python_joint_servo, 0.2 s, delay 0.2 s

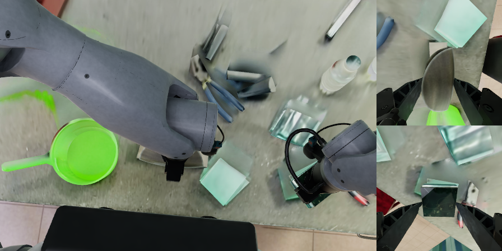R joints 7 -32 -73 -120 96 29 -25, 164 -284 49, -9 -6 -99, 66 -75 -1, 69. L joints 12 -78 40 -106 -89 56 19, 201 28 51, -4 9 -100, -100 3 4, 56. Camera 93 -16 903, 19 2 -98, 9 -100 0
right.servo_j([0.129, -0.565, -1.276, -2.090, 1.679, 0.511, -0.438])
right.gripper.move(0.069)
left.servo_j([0.212, -1.356, 0.701, -1.847, -1.558, 0.982, 0.336])
left.gripper.move(0.056)

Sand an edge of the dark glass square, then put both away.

right.servo_j([0.101, -0.579, -1.266, -2.069, 1.677, 0.496, -0.436])
right.gripper.move(0.027)
left.servo_j([0.155, -1.429, 0.785, -1.826, -1.615, 0.889, 0.323])
left.gripper.move(0.016)
